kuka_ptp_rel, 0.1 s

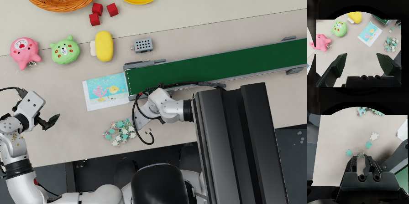R joints -81 -36 78 -10 4 49 70, 249 -34 28, -1 1 -100, 89 46 0, 17. L joints -61 95 -46 18 -47 28 -71, 300 279 155, 40 -49 -77, -77 -64 1, 76. Camera 89 7 1240, 15 -3 -99, -18 -98 0

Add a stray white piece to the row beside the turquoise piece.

R: PTP_REL {A1 0.37, A2 0.32, A3 0.20, A4 0.81, A5 -0.18, A6 -0.53, A7 -0.36}
R: GRIP(14.2)
L: GRIP(75.7)
